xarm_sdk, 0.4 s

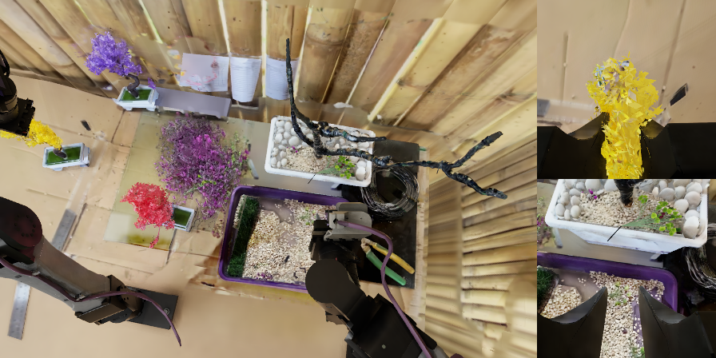R 257 -91 191, 90 17 -39, 19 -98 0, 29. L 334 608 163, -9 62 -78, 99 11 -2, 16. Camera 150 1 763, 28 6 -96, 18 -98 -1
right.set_servo_cartesian([257.2, -90.5, 190.6, 179.5, -67.0, 11.3])
right.set_gripper_position(284)
left.set_servo_cartesian([334.2, 607.7, 163.3, -178.3, -38.9, 95.3])
left.set_gripper_position(161)

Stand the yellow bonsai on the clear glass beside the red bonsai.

right.set_servo_cartesian([257.1, -90.5, 190.4, 179.5, -67.0, 11.3])
right.set_gripper_position(291)
left.set_servo_cartesian([332.7, 602.2, 185.0, -178.8, -38.8, 96.2])
left.set_gripper_position(0)
